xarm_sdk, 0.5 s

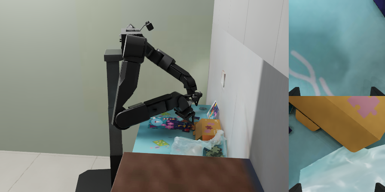R 417 -200 141, 45 21 -87, 42 -91 -1, 62. L 554 227 52, 17 -15 -97, -88 -47 -8, 59. Base. Camera 55 -1615 811, 7 94 -34, 100 -8 0
right.set_servo_cartesian([417.0, -199.5, 141.4, -179.4, -29.6, 24.4])
right.set_gripper_position(528)
left.set_servo_cartesian([553.8, 227.3, 52.5, -175.2, -12.3, -62.7])
left.set_gripper_position(501)
base.move(0.0, 0.0, 0.0)

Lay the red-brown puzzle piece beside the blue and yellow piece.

right.set_gripper_position(525)
left.set_servo_cartesian([518.6, 172.3, 61.2, -176.7, -6.9, -81.6])
left.set_gripper_position(511)
